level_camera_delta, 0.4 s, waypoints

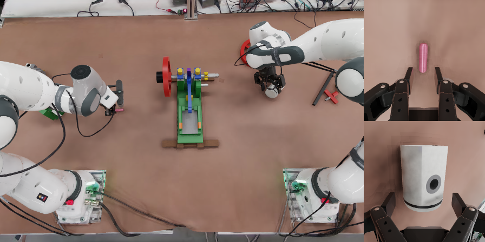R 423 1002 503, 38 80 -47, 66 -59 -47, 82. L -371 1005 417, 0 100 0, 15 0 -99, 34. Camera 1042, -3 94 33, 100 3 0

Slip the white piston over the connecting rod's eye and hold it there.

R504507496500500500499 L500500500500500500499
